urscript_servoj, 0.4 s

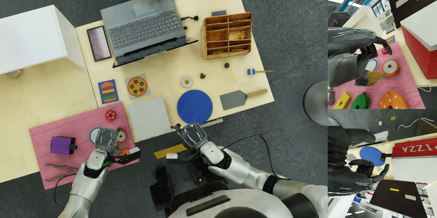R joints -5 0 44 -96 74 15 29, 279 -5 97, 18 30 -94, 94 22 25, 70, tips 23 94 133, 19 170 137, 2 107 74, -20 110 78, -39 109 74. L joints -40 42 -67 -81 -35 -3 3, 363 251 43, -2 -5 -100, -94 34 0, 58, tips 55 -101 121, 63 -165 128, 28 -105 68, 7 -114 72, -12 -119 68. Camera 348 44 1263, 6 -2 -100, -34 -94 0
servoj([-0.0877, 0.0059, 0.7604, -1.6801, 1.2984, 0.2543, 0.5112]) # right
rq_move(62) # right
set_thumb([0.023, 0.094, 0.133]) # right
set_index([0.019, 0.170, 0.137]) # right
set_middle([0.002, 0.107, 0.074]) # right
set_ring([-0.020, 0.110, 0.078]) # right
set_little([-0.039, 0.109, 0.074]) # right
servoj([-0.6899, 0.7280, -1.1780, -1.4087, -0.6064, -0.0500, 0.0586]) # left
rq_move(102) # left
set_thumb([0.055, -0.101, 0.121]) # left
set_index([0.063, -0.165, 0.128]) # left
set_middle([0.028, -0.105, 0.068]) # left
set_ring([0.007, -0.114, 0.072]) # left
set_little([-0.012, -0.119, 0.068]) # left

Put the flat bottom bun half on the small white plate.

rq_move(52) # right
set_thumb([0.023, 0.095, 0.132]) # right
servoj([-0.7015, 0.6646, -1.2026, -1.2563, -0.6394, 0.0155, -0.0523]) # left
rq_move(86) # left
set_thumb([0.055, -0.102, 0.121]) # left
